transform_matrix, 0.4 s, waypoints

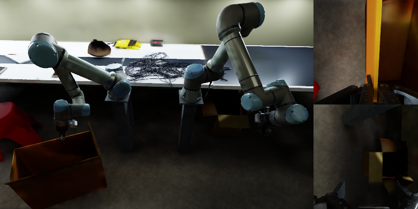R -292 -609 676, 62 0 -79, 79 0 62, 88. L -298 599 444, -9 26 -96, -92 -39 -2, 6. Camera -1049 -74 1419, 77 4 -64, 5 -100 0
right matrix: 0.004 0.788 0.616 -0.292 1.000 -0.003 -0.002 -0.609 0.001 0.616 -0.788 0.676; gripper: 0.088
left matrix: 0.382 -0.920 -0.091 -0.298 -0.882 -0.392 0.264 0.599 -0.278 -0.021 -0.960 0.444; gripper: 0.006

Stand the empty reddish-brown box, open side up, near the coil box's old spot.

left matrix: 0.876 -0.433 -0.212 -0.451 -0.417 -0.901 0.118 0.470 -0.242 -0.015 -0.970 0.432; gripper: 0.000
